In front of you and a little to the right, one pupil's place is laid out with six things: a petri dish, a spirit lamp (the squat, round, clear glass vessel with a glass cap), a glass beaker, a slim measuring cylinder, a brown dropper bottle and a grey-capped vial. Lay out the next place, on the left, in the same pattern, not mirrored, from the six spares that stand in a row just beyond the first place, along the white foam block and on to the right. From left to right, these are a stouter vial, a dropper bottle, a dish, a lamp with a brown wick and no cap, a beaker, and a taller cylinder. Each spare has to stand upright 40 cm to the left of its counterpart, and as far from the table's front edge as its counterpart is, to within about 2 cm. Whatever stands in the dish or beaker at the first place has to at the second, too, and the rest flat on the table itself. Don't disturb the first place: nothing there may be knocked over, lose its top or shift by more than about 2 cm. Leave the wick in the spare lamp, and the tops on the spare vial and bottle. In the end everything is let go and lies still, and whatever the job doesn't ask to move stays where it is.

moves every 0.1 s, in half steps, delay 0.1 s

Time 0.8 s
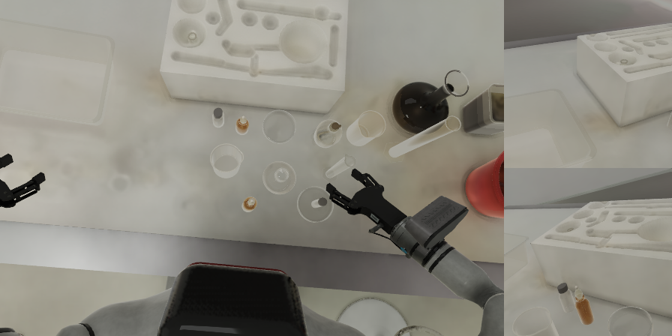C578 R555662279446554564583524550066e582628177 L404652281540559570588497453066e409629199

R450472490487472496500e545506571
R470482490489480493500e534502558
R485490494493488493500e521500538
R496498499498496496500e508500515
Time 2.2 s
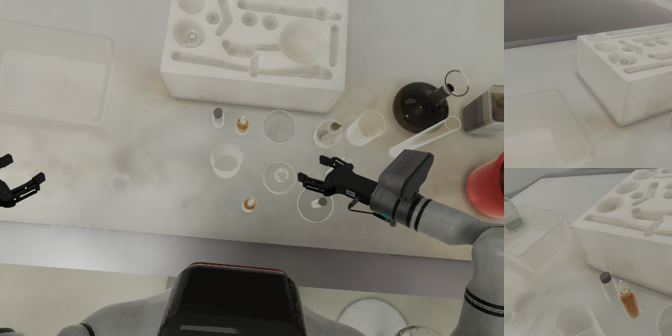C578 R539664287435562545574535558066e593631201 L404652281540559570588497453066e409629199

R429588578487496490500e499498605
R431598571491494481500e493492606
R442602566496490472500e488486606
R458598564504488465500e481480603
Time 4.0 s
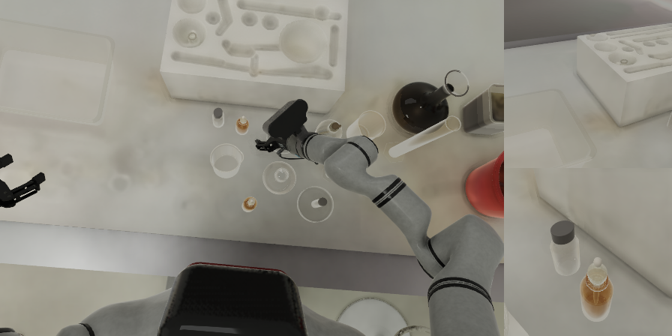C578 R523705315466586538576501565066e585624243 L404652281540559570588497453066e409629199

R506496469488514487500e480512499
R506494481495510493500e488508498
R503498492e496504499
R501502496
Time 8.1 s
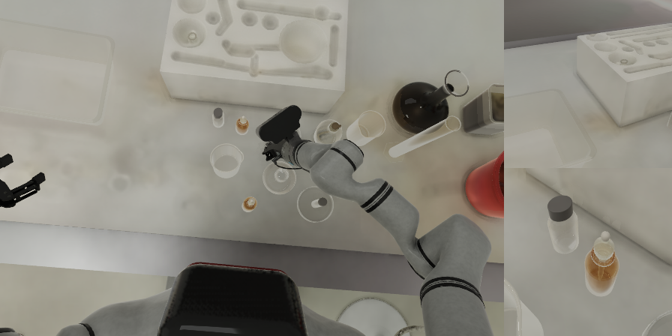C578 R524706309475591534581500558004e583624244 L404652281540559570588497453066e409629199

R504384518498480500497e525450539
R499342510500468500497e530430548
R493330493502460500497e528424547
R491350477504458499497e523430537
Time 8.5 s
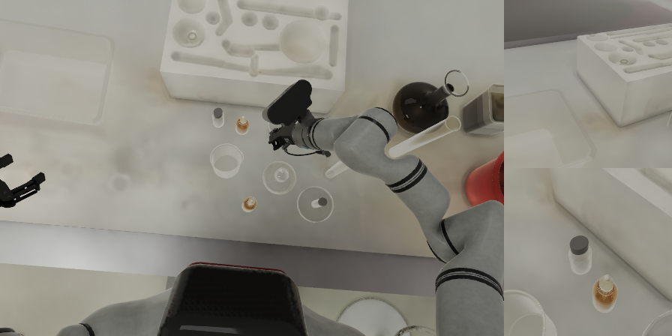C578 R524682310469591528570502571004e587615251 L404652281540559570588497453066e409629199

R497402478504470498497e515452522
R503460490502488498497e505478509
R502494498
hold
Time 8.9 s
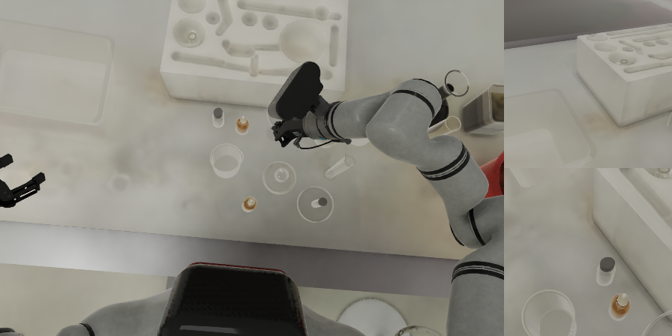C578 R523665307465591524557500582004e589607255 L404652281540559570588497453066e409629199

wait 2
R483502496500496500497e493498505
R439508482497484504497e476496517
R380516461495470509497e454492532
R335524437494458513497e431488543
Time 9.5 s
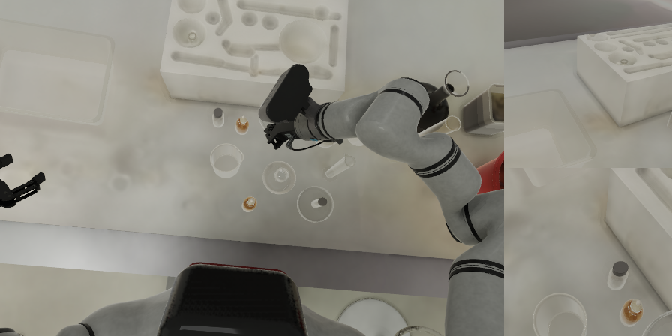C578 R515667305462590520551502586004e586606257 L404652281540559570588497453066e409629199

R311530413492450513497e409482548
R313538395493448509497e393476546
R330546385497450504497e384472537
R357554389500454500497e382470525
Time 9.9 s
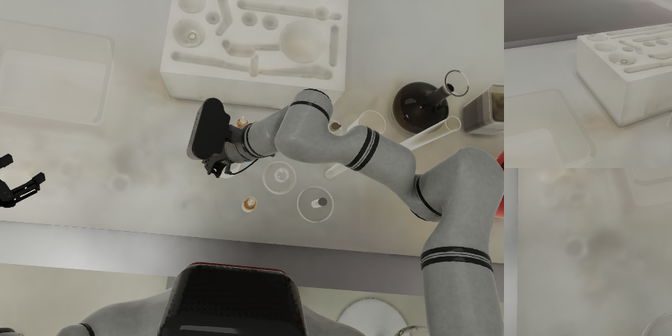C578 R481675287453588501519509598004e568602266 L404652281540559570588497453066e409629199

R387560406506458497497e385470513
R416560426510464497497e396472503
R441554447512472496497e413476495
R460542469512480496497e432482491
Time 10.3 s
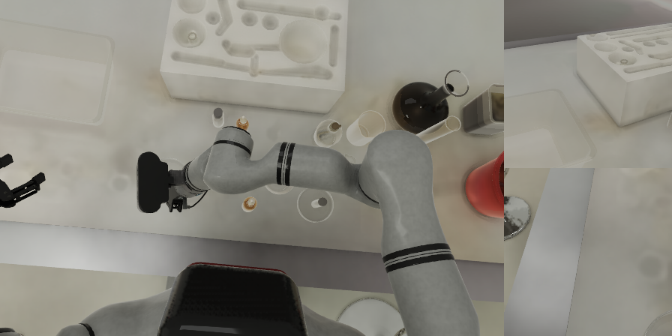C578 R461687270456590493492504600004e548597268 L404652281540559570588497453066e409629199

R476524483508488497497e457490491
R489508493e481498496
R496502499
hold
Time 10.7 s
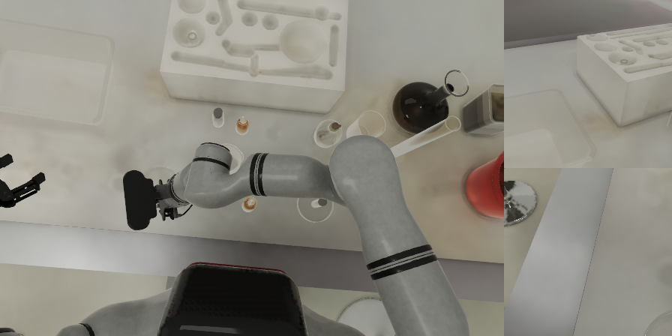C578 R456692267458591494485500599004e540595267 L404652281540559570588497453066e409629199

hold
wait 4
R500512500e498508498
R498542498e491526489
R499576496498500500497e481546478
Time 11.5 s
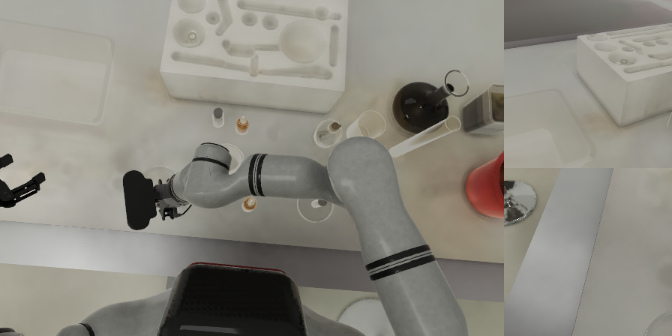C578 R456694268458591494485499599004e539596266 L404652281540559570588497453066e409629199

R499592492e476556471
R499584492e478552469
R498556488e485536476
R499524490e495516491
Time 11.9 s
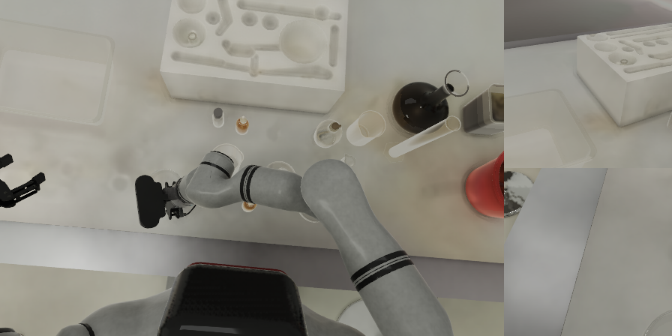C578 R457709268459591493484500599004e535605262 L404652281540559570588497453066e409629199

R497506494
hold
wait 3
R500500500502502500540
R500500500502500500540
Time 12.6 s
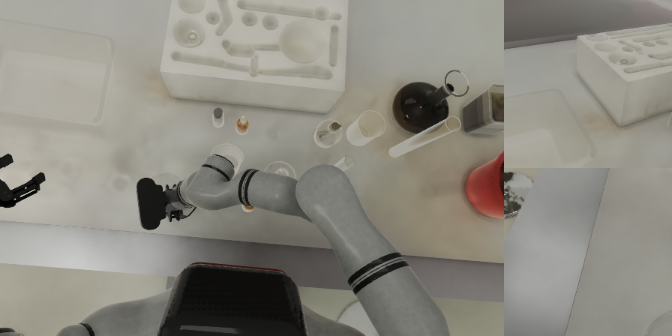C578 R456711267458591493485501599008e534607261 L404652281540559570588497453066e409629199

R500496502502498500540
R501496504500502500531
R500488500500500500518
R500478500500500500508
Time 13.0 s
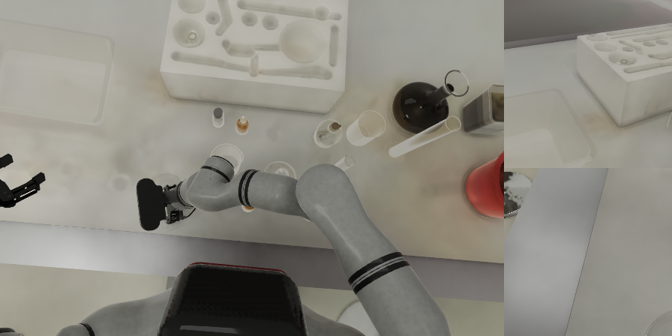C578 R456711267458591493485500599058e534606261 L404652281540559570588497453066e409629199

R502450504
R503426506e524452529
R503414510e524446527
R503416510
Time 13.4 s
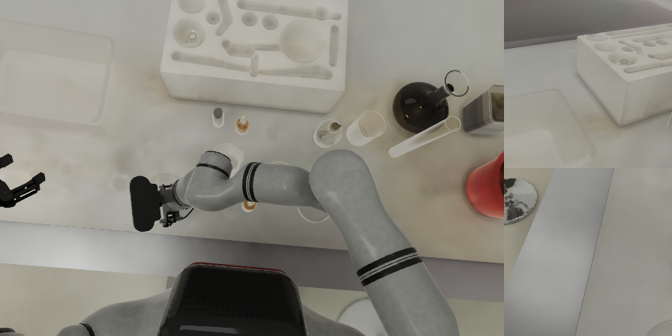C578 R456700266458591493485501599062e537599265 L404652281540559570588497453066e409629199

R503450508
R501482508
hold
hold
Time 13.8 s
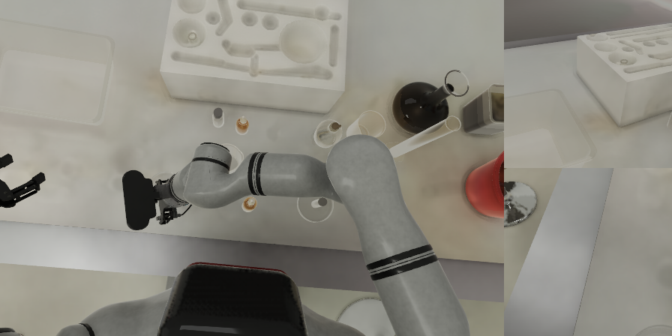C578 R456691267458591494485500599062e539593268 L404652281540559570588497453066e409629199

hold
R506494511500502500500e508500503
R520480544498512502500e533502508
R544462591497524506500e568506513
R584452634497536506500e601510513
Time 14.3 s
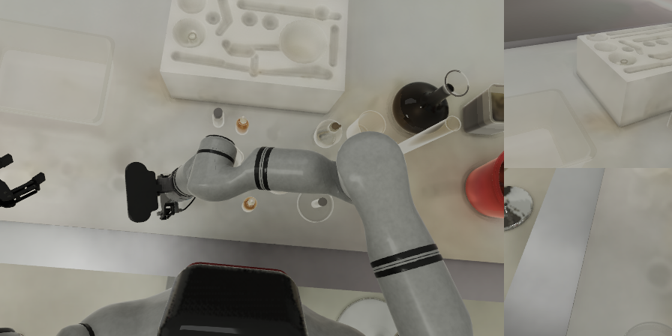C578 R458688273456590494490501599062e544593268 L404652281540559570588497453066e409629199

R634450662497546504500e626514504
R689454671498554500500e644516489
R743464660498558496500e653514470
R781474631497556490500e649512453
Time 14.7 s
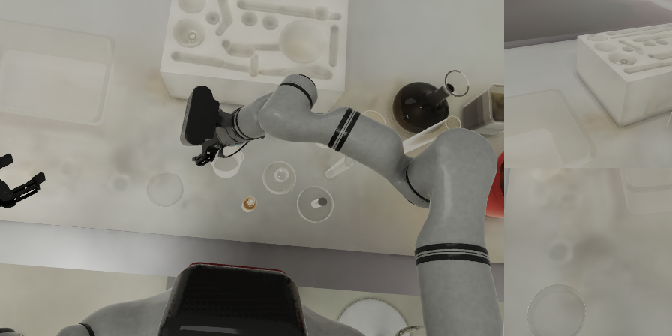C578 R486677304453588507522503598062e568596268 L404652281540559570588497453066e409629199

R800482590496556486500e637506438
R790486547496552484500e620500430
R762490511496542482500e598496431
R702490490496532484500e569494443
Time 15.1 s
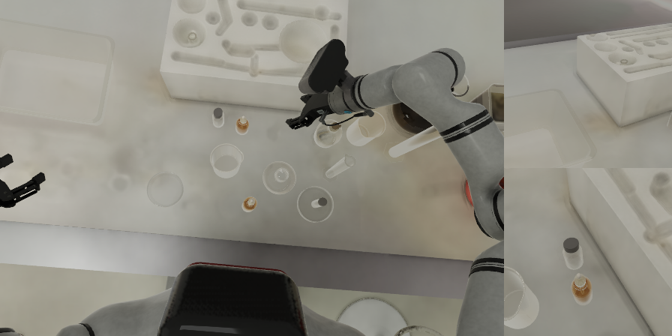C578 R542672320466592520555502584062e593597257 L404652281540559570588497453066e409629199

R625494486497520490500e540494465
R549498492498508496500e514498486
R512500498
hold
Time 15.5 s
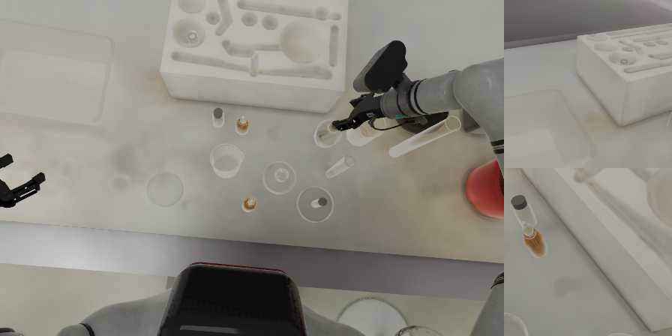C578 R564671318474594522565500576062e601596250 L404652281540559570588497453066e409629199

hold
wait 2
R496532502e494514499
R495600505500500502500e482540498
R498656496e471562496
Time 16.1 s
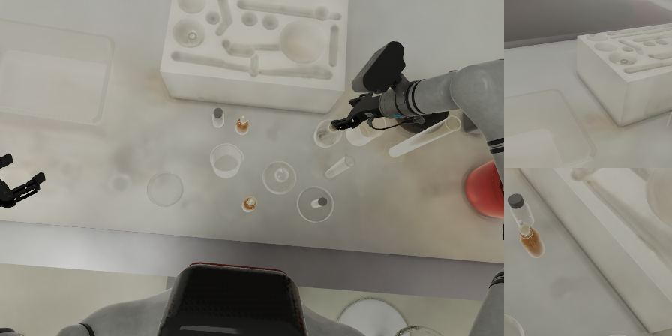C578 R564675320474594523564499577062e600598250 L404652281540559570588497453066e409629199

R502638486498502500500e473554495
R497566490e486526498
R496514501
hold
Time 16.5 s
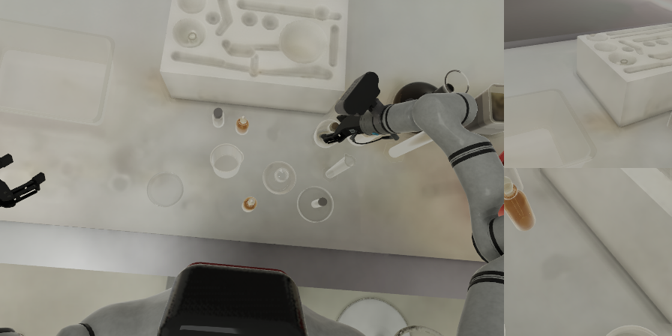C578 R564696318474594522564500576062e597606249 L404652281540559570588497453066e409629199

hold
hold
R498500498500500500460
R500502500500500500460
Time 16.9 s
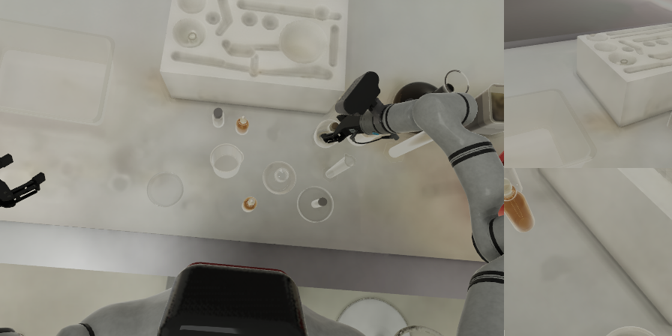C578 R564696318474594522565500576056e597606249 L404652281540559570588497453066e409629199

R500500500500500500462
R500500500500500500481
R502502498498500498485
R502502498498500498485
